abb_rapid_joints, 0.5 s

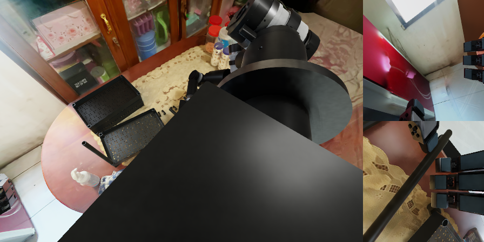R joints 111 -43 -131 -31 129 113 -143, 190 -371 58, -2 -3 -100, -14 -99 3, 12, tips -112 -70 127, -95 -94 120, -65 -103 118, -43 -121 111. L joints -99 -65 -132 82 -52 -105 -22, 606 417 183, 78 53 -33, 52 -84 -14, 114, tips -111 42 144, -162 175 129, -136 197 129, -109 215 122. Torso joints 80. Base. Head -52 62. Camera 19 -49 876, 29 -37 -88, -79 -62 0
T_ROB_R: MoveAbsJ [110.6,-43.3,-131.1,-30.6,128.8,113.4,-142.8], vmax, fine, tool0;
T_ROB_R: g_MoveTo 11.7;
T_ROB_R: Set_thumb [-111.9,-69.7,127.2];
T_ROB_R: Set_index [-95.4,-93.9,120.2];
T_ROB_R: Set_middle [-64.9,-103.1,117.9];
T_ROB_R: Set_ring [-42.8,-121.4,111.5];
T_ROB_L: MoveAbsJ [-98.6,-64.6,-132.0,82.1,-52.3,-104.6,-21.9], vmax, fine, tool0;
T_ROB_L: g_MoveTo 114.0;
T_ROB_L: Set_thumb [-111.4,41.5,144.1];
T_ROB_L: Set_index [-161.6,175.1,129.5];
T_ROB_L: Set_middle [-136.0,196.8,129.4];
T_ROB_L: Set_ring [-108.5,214.5,121.6];
Set_torso [80.4];
Set_base [0.0,0.0,0.0];
Set_head [-52.2,62.0];

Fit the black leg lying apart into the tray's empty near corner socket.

T_ROB_R: MoveAbsJ [108.7,-41.2,-128.9,-36.4,130.1,112.0,-139.3], vmax, fine, tool0;
T_ROB_R: g_MoveTo 11.1;
T_ROB_R: Set_thumb [-111.9,-69.5,127.4];
T_ROB_R: Set_index [-95.4,-93.9,120.4];
T_ROB_R: Set_middle [-65.0,-103.2,118.0];
T_ROB_L: Set_thumb [-111.5,41.4,144.1];
T_ROB_L: Set_middle [-136.1,197.0,129.3];
T_ROB_L: Set_ring [-108.6,214.6,121.6];
Set_head [-52.1,62.0];
